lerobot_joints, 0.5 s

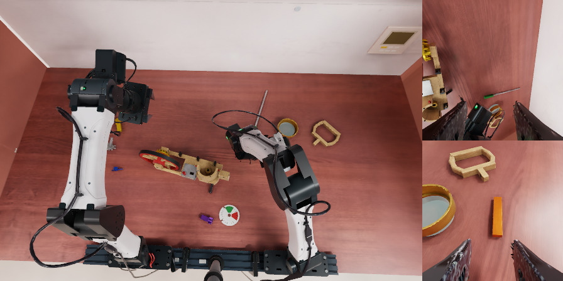R joints 26 129 82 -63 57 113, 371 -223 53, 21 -83 -52, -97 -25 1, 39. L joints 0 103 116 -79 13 -81, 406 213 299, 40 -23 -89, 88 -16 44, 43. Camera 47 17 934, 38 2 -93, 4 -100 -1
{"right_j1.pos": 25.8, "right_j2.pos": 129.3, "right_j3.pos": 82.4, "right_j4.pos": -62.7, "right_j5.pos": 57.2, "right_j6.pos": 112.8, "right_grip.pos": 42, "left_j1.pos": 0.0, "left_j2.pos": 103.1, "left_j3.pos": 116.2, "left_j4.pos": -79.4, "left_j5.pos": 13.0, "left_j6.pos": -80.5, "left_grip.pos": 47}

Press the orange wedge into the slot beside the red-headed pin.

{"right_j1.pos": 24.8, "right_j2.pos": 132.0, "right_j3.pos": 80.8, "right_j4.pos": -59.7, "right_j5.pos": 58.4, "right_j6.pos": 114.2, "right_grip.pos": 43, "left_j1.pos": 0.0, "left_j2.pos": 103.1, "left_j3.pos": 116.2, "left_j4.pos": -79.4, "left_j5.pos": 13.0, "left_j6.pos": -80.5, "left_grip.pos": 47}
